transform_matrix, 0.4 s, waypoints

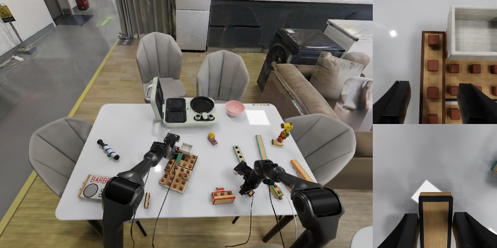R 300 -249 22, 4 3 -100, 60 -80 0, 30. L 459 113 85, 47 -20 -86, -40 -92 0, 43. Camera -74 79 875, 69 -4 -73, -3 -100 2
right matrix: 0.798 0.601 0.035 0.300 0.600 -0.799 0.026 -0.249 0.044 0.001 -0.999 0.022; gripper: 0.030
left matrix: 0.791 -0.398 0.465 0.459 -0.342 -0.918 -0.202 0.113 0.507 0.000 -0.862 0.085; gripper: 0.043

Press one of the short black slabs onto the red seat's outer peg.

right matrix: 0.882 0.469 0.049 0.304 0.468 -0.883 0.030 -0.221 0.057 -0.003 -0.998 0.065; gripper: 0.017
left matrix: 0.791 -0.397 0.465 0.459 -0.342 -0.918 -0.202 0.113 0.507 0.001 -0.862 0.085; gripper: 0.044
